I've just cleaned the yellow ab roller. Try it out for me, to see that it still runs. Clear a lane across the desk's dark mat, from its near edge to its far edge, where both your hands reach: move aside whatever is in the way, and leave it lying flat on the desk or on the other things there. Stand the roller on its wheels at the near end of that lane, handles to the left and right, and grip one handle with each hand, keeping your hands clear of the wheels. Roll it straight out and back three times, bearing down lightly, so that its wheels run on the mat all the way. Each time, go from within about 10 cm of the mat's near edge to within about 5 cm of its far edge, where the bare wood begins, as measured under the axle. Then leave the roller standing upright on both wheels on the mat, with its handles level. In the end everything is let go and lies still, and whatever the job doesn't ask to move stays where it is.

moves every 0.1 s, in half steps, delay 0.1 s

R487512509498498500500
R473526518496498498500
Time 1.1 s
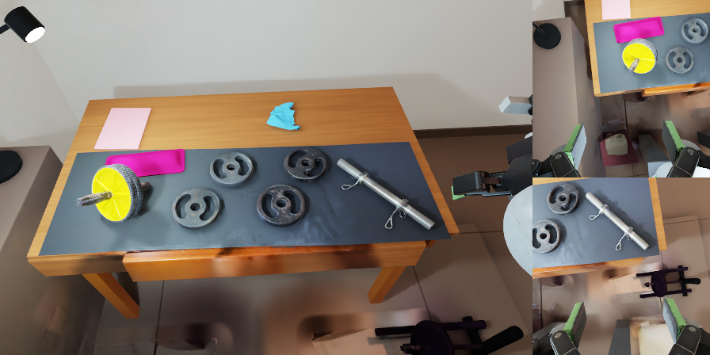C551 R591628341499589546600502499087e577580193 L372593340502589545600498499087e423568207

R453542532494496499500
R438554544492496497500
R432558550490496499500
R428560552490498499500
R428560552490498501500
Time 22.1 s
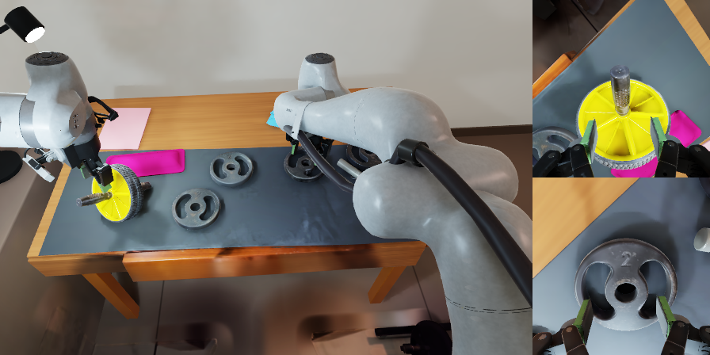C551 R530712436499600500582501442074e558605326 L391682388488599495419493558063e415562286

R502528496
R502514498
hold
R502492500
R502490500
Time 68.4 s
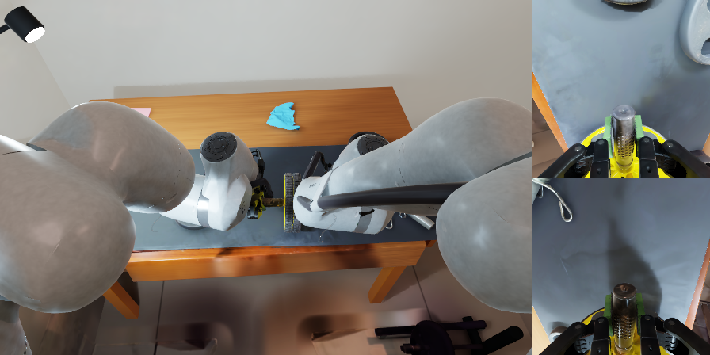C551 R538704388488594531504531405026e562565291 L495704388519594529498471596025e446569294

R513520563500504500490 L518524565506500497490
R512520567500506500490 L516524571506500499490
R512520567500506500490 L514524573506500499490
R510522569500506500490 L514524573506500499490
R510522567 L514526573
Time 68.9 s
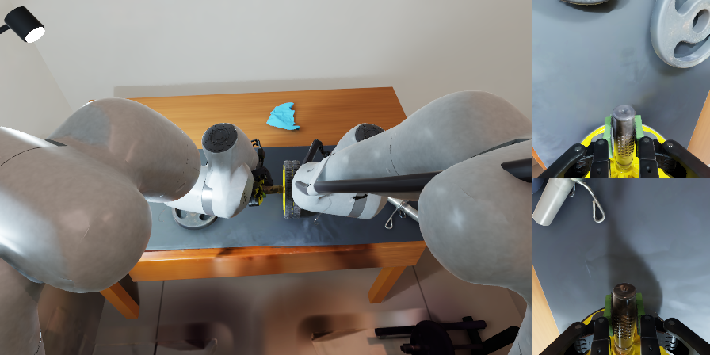C551 R538704400488593535506535407026e561569297 L495704399519592533497467594025e447573299

R510522567498506500490 L512526573504502500490
R508522566498506500490 L512526573504502500490
R508522566498506500490 L512526571504500500490
R508524566498506500490 L512526571504500500490
R506524566498506500490 L510528571
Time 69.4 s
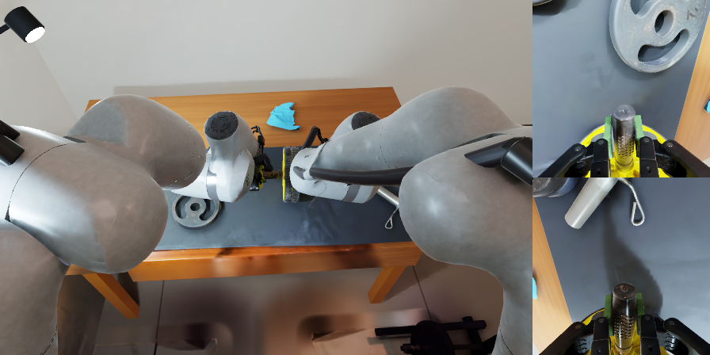C551 R538704414488592538505539408026e560574304 L495704413519591537497463593025e449579305

R506524566 L510528571504500500490
R504524568498504500490 L508528572
R504524568 L508528572504500500490
R504526568498504500490 L508528574
R502526568498504500490 L506528574502500500490
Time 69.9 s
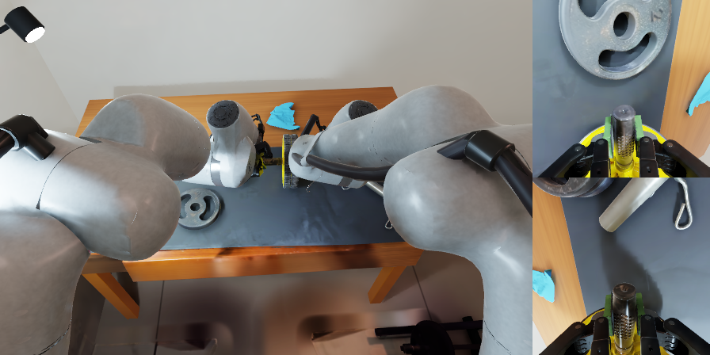C551 R538704426488590542505542410026e559580310 L495704426520589540497459591025e449585311

R502526568 L506530574502500500490
R502526568498504500490 L506530572502500500490
R500526568498504500490 L504530572502500500490
R500528568498504500490 L504530572502500500490
R500528566498504500490 L504530570502500500490
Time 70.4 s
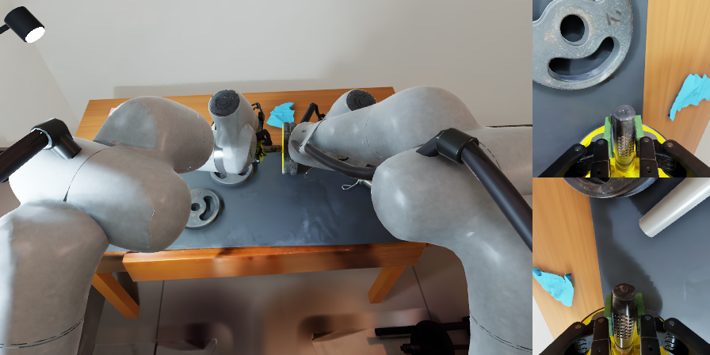C551 R538704439487589544504545411026e559587315 L495703439520588544498456590025e450592316

R498528548 L502532552
R498526542498504498490 L502528546500498500490
R497524536 L501526538
R497522530496504498490 L501524534498498502490
R496522526494504499490 L503524530
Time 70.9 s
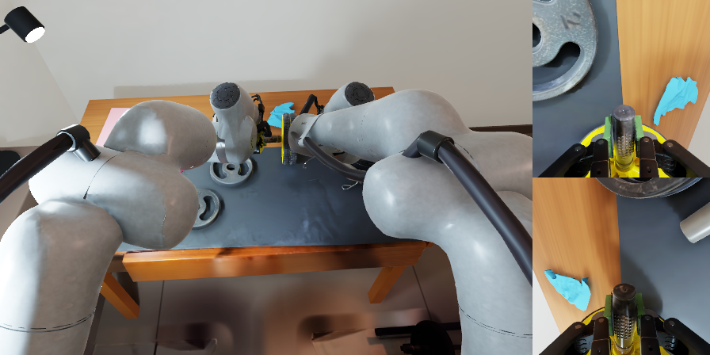C551 R538704449487587547504548412026e558593320 L495703448520586546498453588025e450599320

R498520522496504498490 L502522526
R496518518496504498490 L502520522498498500490
R495516516496504498490 L500518520
R495514514496504498490 L500516520
R495512516494504499490 L500516520498498500490
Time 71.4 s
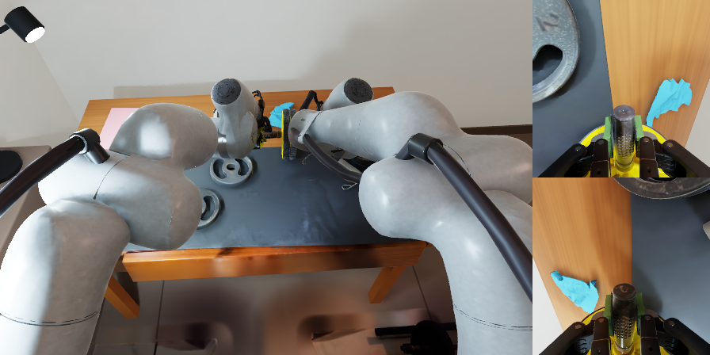C551 R538704454487587548504549413026e558597322 L495703453520586547497452588025e451603322

R495512510494504499490 L501514516
R497512506494504499490 L501514510
R496512500494506499490 L501514506
R496512498494506499490 L500514502
R496512496494506499490 L500514502
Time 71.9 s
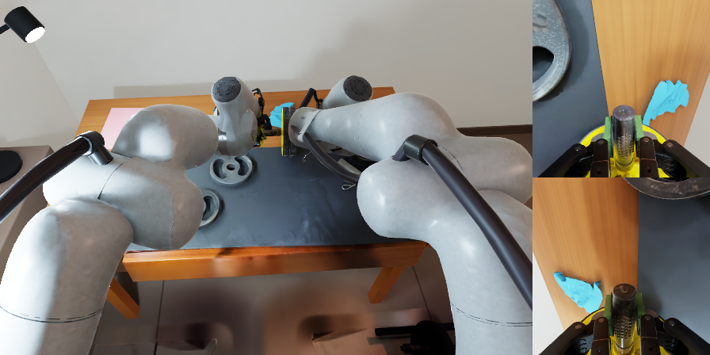C551 R538704456486587548505549413026e558598323 L495703455520586547497452588025e451605323

R495512494494506499490 L500514500
R495512494494506499490 L500514500
R495512494494506499490 L500514500
R495512494494506499490 L500514500
R495512494494506499490 L500514500
R495512494494506499490 L500514500
R495512494494506499490 L500514500
R495512494494506499490 L500514500
R495512494494506499490 L500514500
R497514486494506499490 L501518490
R496514478492506499490 L500522480
R496514458492506499490 L503522460494500503490
R499514440490506499490 L503522442492500501490
R499512418488506499490 L503522419492500501490
R499512400486506499490 L503522401490500501490
R500512388484504499490 L504520389488500501490
R502512381484504499490 L506520383488498501490
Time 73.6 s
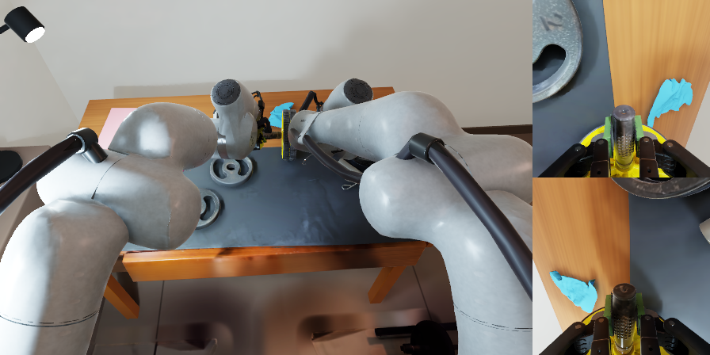C551 R538704452487587547505548413026e558595321 L495704451520586547497453588025e451601321

R502512379484504499490 L506520381488498501490
R502510381484504497490 L506518381488498501490
R504510381486504497490 L508518381488498501490
R504508383486504499490 L508518383490500501490
R506508383486504499490 L508518385490500501490
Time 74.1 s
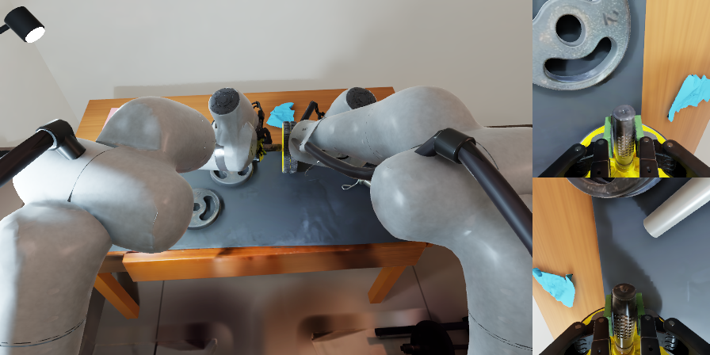C551 R538704438487589543505544410026e559586315 L495704437520588542497457590025e451592315

R506508383486504499490 L510516385490500501490
R506508383486504499490 L510516385490500501490
R508506385486504499490 L510516385490500501490
R508506385486504499490 L512514387490500501490
R508506385486504499490 L512514387490500501490
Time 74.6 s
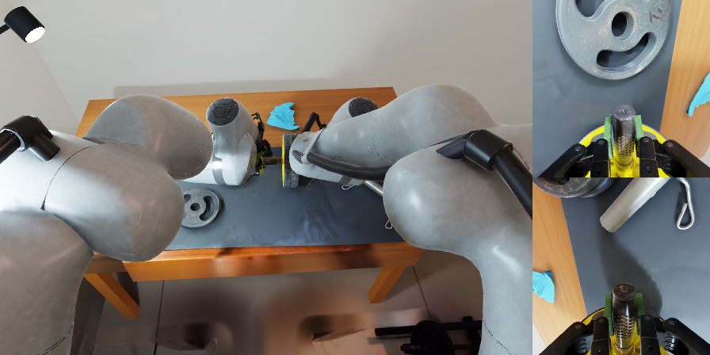C551 R538704424487591540505540409026e559579309 L495704424520590539497461592025e450584309

R510504387488504499490 L512514387492500501490
R510504387488504499490 L514514388492500501490
R510502387488504499490 L514512388492500501490
R510502387488504499490 L514512388492500501490
R512502387488504499490 L516512388492500501490
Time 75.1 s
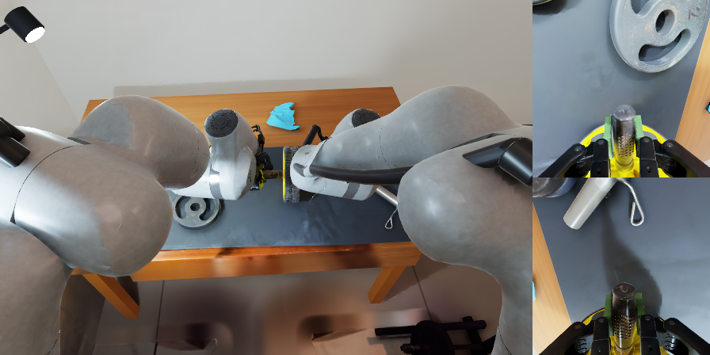C551 R538704411488593536505537407026e560573302 L495704410519592535497465594025e450578303

R512502389488504499490 L516512388492500501490
R512500389488506499490 L517510390494500501490
R514500388488506499490 L517510390494500501490
R514500388488506499490 L519510390494500501490
R515498390490506499490 L519510392494500501490
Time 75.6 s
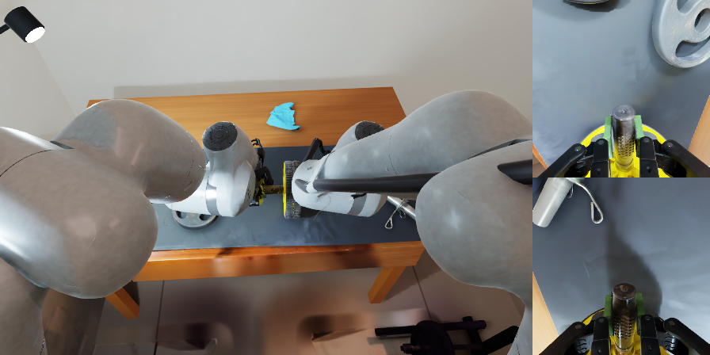C551 R538704397488594532505533406026e561568296 L495704396519593531497469595025e449572297

R515498396490506499490 L519510398
R516498404490506499490 L518510406494500501490
R516498424492506501490 L518506426
R515498444492506501490 L519504446
R514496473496506500490 L518502474500500500490
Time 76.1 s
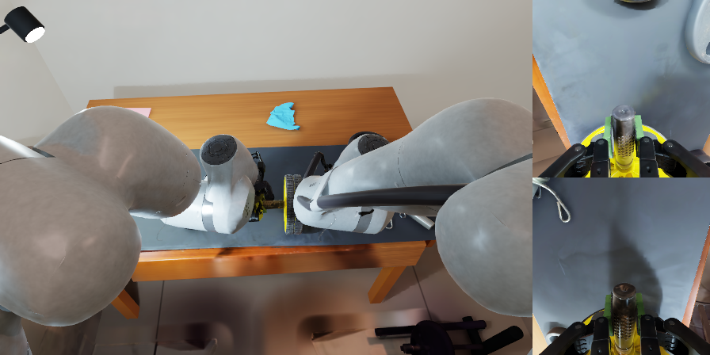C551 R538704386489595529505530405026e562564290 L496704385519594528497472596025e448568291

R514496497 L518500498
R514496499498506500540 L518500500502500500540
R514496499498506500540 L518500500502500500540
R514496499498506500540 L518500500502500500540
R512494499498506500534 L512496503504500500534
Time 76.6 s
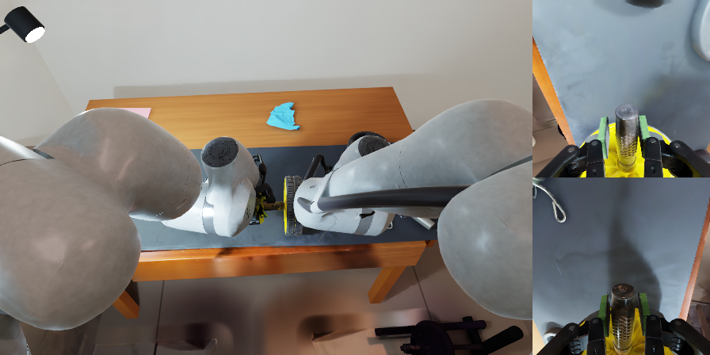C551 R538705385489595528506529404041e562564289 L497705383519594527498473596042e448568291

R512490501498506500523 L505488512504498498521
R510488503500506500511 L497484514506496497507
R508488503 L495484510504496498500
R502488502 L492488505
R498488500 L492492501
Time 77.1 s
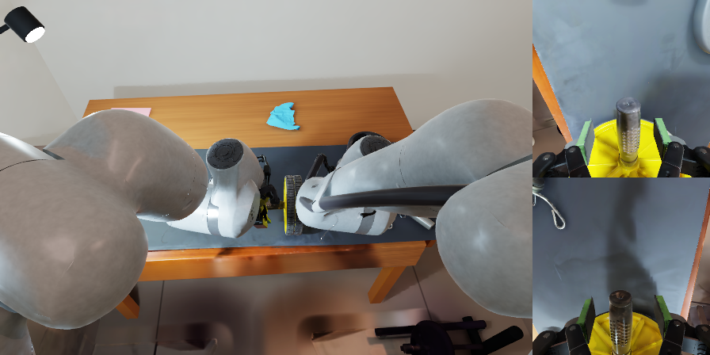C551 R540705385490595528504529404070e562564289 L499705384519594528498472596070e449569292

R498490498 L492494499
R498492496 L494494497
R500494496 L498494496
R502498496 L499494494
R503484490500498500506 L497480488500502500506
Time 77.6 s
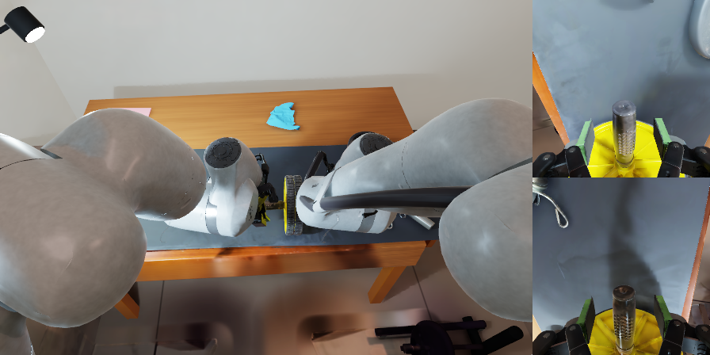C551 R540703386489595528503529404070e562564288 L498704385519594529496471596070e449569291

R507470485500498500506 L492466483500502500506
R516436475500500500516 L479438470498500500516
R523408466500500502510 L464414457498500502510
R543394460500500502511 L440402451496500502511
R556388455 L425398446
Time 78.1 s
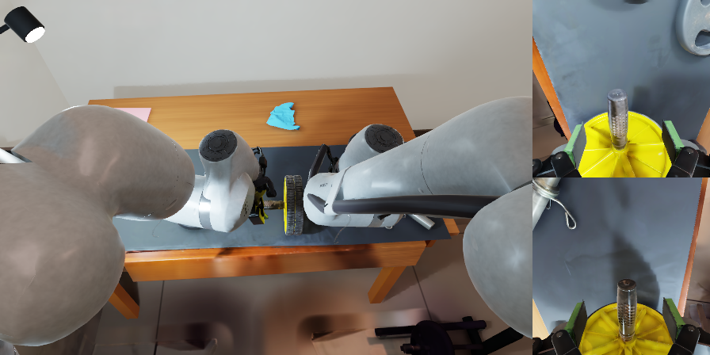C551 R542696384490596528504528404086e566561282 L496696384520593530497470595086e445565286

R557408461 L427418446
R551428465 L438438451
R532460477 L461468461
R517484488 L480490474
R506498497 L490504483
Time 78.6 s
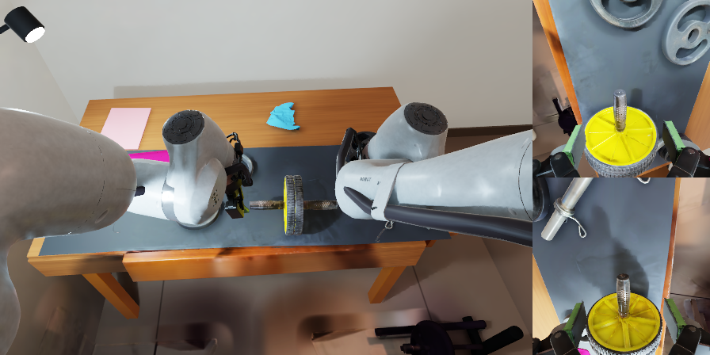C551 R551680378489595528503528404087e576555266 L485681379520593530495470595088e435558273

R502504502 L495508488
R503504506 L495508492
R503504506 L497506492
R503502506 L497504494
R503502506 L498504496
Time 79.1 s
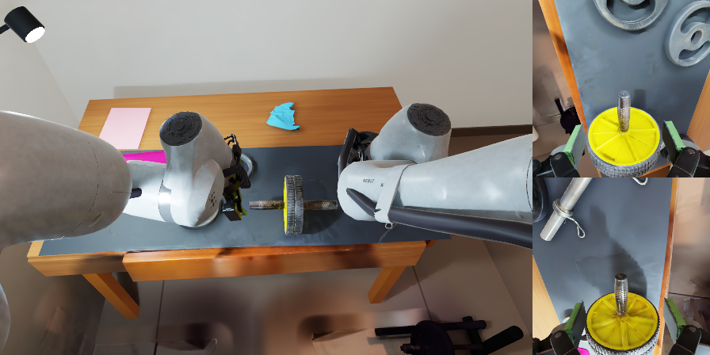C551 R551680378489595528503528404087e577555265 L485682377519594529496471596088e434557272

R501504506
R501504506
R499504506
R501504506
R500504504
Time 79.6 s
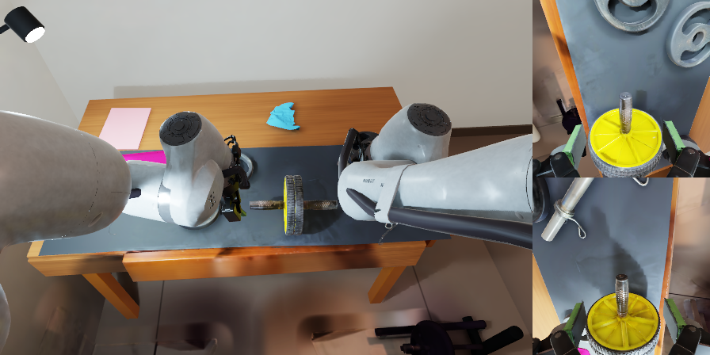C551 R551680378489595528503529404087e577555265 L484682377519594529497471596088e434557272

R500504504
hold
hold
hold
hold
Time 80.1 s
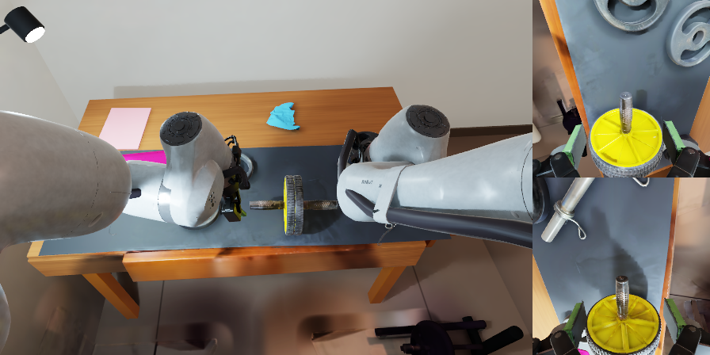C551 R552681378489595528503529404087e576555266 L484682377519594529497471596088e434557272

hold
hold
hold
hold
hold
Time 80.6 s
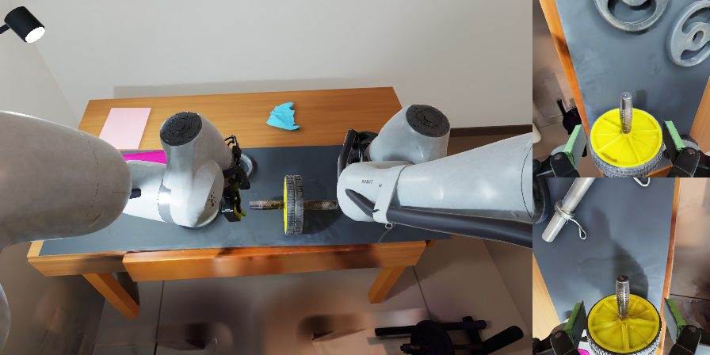C551 R552681378489595528503529404087e576555266 L484682377519594529497471596088e434557272

hold
hold
hold
hold
hold
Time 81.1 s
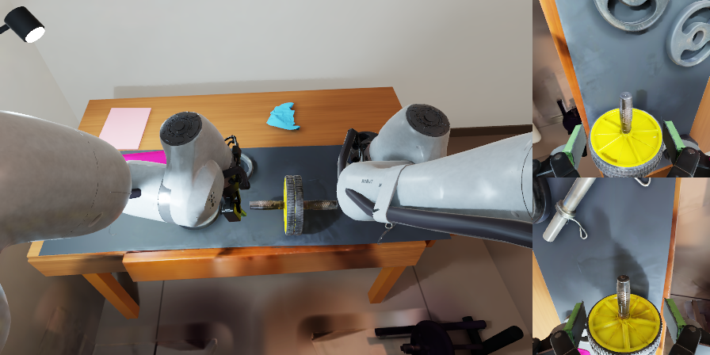C551 R551680379489595529503529404087e576555266 L484682377519594529497471596088e434557272

done
